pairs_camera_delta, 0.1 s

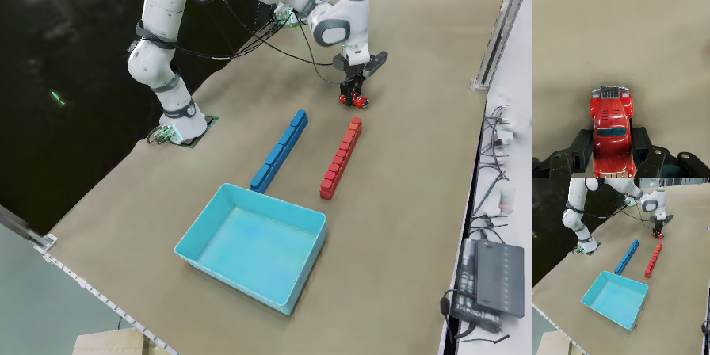R 336 -303 1136, 20 64 74, -66 65 -38, 41. Camera 724, -21 -65 -73

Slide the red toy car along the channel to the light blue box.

position x=-45 y=+25 z=-14 rotation rx=+2.1 ry=+9.7 rz=+9.9 grip=-40
